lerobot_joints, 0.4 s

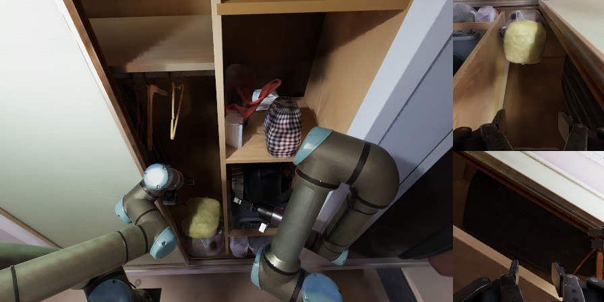R joints 57 -59 154 -139 -5 -76, 412 -88 1064, 48 88 -5, -42 28 86, 43. L joints 39 -110 139 -142 -65 -42, 432 155 1199, 54 0 -84, 5 100 3, 66. Camera -122 -42 1962, 69 0 -73, -3 -100 -2
{"right_j1.pos": 57.2, "right_j2.pos": -58.8, "right_j3.pos": 154.1, "right_j4.pos": -139.1, "right_j5.pos": -5.3, "right_j6.pos": -76.5, "right_grip.pos": 49, "left_j1.pos": 38.8, "left_j2.pos": -109.8, "left_j3.pos": 138.6, "left_j4.pos": -141.6, "left_j5.pos": -65.1, "left_j6.pos": -42.1, "left_grip.pos": 75}

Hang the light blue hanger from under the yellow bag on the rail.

{"right_j1.pos": 74.6, "right_j2.pos": -37.0, "right_j3.pos": 147.0, "right_j4.pos": -123.2, "right_j5.pos": 20.2, "right_j6.pos": -101.5, "right_grip.pos": 50, "left_j1.pos": 42.2, "left_j2.pos": -98.9, "left_j3.pos": 141.7, "left_j4.pos": -153.5, "left_j5.pos": -69.1, "left_j6.pos": -38.8, "left_grip.pos": 75}
